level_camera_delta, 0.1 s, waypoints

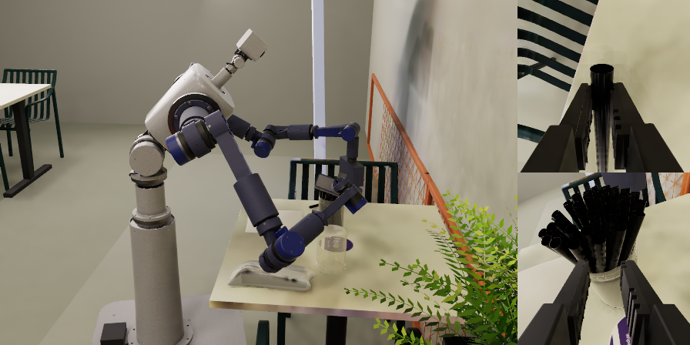R 268 713 1777, 9 42 90, 93 29 -23, 18. L 378 872 2119, 1 100 0, 27 0 -96, 9. Base. Camera 912, 0 34 94, 100 0 0

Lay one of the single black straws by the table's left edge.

R500510520500506501499 L501504500500500501497 B500500500
